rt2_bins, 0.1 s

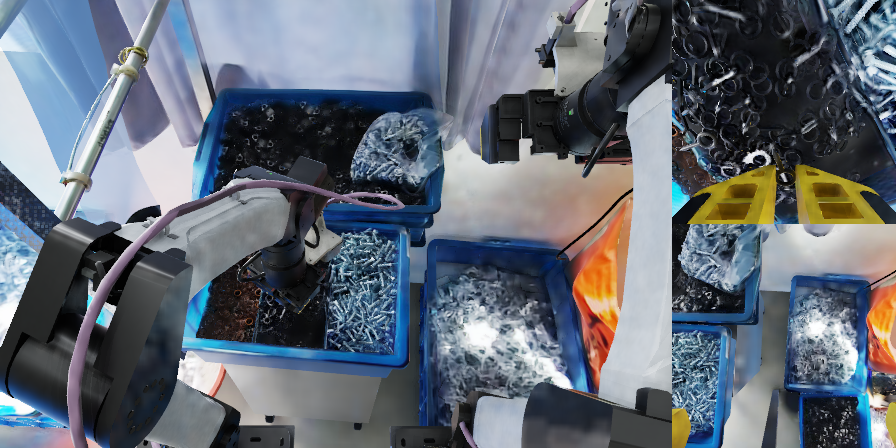R 272 -219 324, 48 -2 -88, 0 -100 2, 94. L 212 78 60, -1 0 -100, -59 -81 0, 10. Camera -87 9 710, 55 0 -83, 0 -100 0

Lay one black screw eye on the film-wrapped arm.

0 128 128 128 128 128 128 0 128 128 127 128 128 128 242
